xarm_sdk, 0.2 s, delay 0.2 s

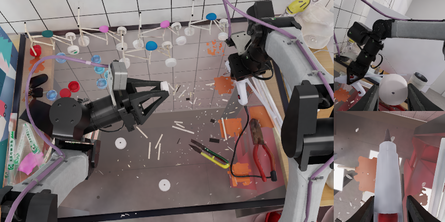R 472 -212 58, 12 13 -98, 25 -96 -10, 31. L 338 18 269, 27 -96 10, -87 -20 46, 29. Camera 56 28 853, 38 -3 -93, -8 -100 0
right.set_servo_cartesian([472.3, -211.6, 58.0, -174.4, -8.7, 13.5])
right.set_gripper_position(291)
left.set_servo_cartesian([338.2, 18.0, 269.0, 77.6, -62.1, 26.7])
left.set_gripper_position(272)

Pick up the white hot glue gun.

right.set_servo_cartesian([472.4, -211.7, 58.0, -174.4, -8.7, 13.5])
right.set_gripper_position(210)
left.set_servo_cartesian([338.3, 18.0, 269.2, 77.6, -62.2, 26.8])
left.set_gripper_position(213)
